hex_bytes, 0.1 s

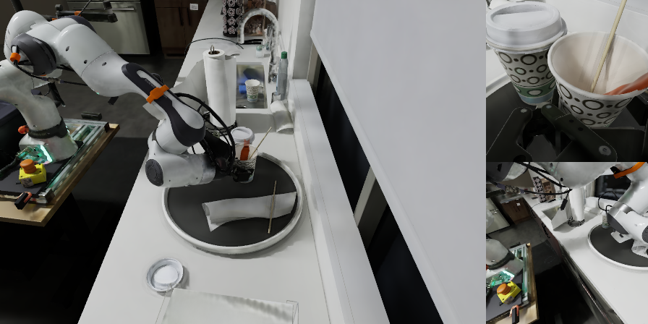R 4 674 787, 66 45 60, 68 0 -74, 77. Camera 755, 0 64 77, 100 0 0

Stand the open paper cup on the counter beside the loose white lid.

8017FD804800800800228
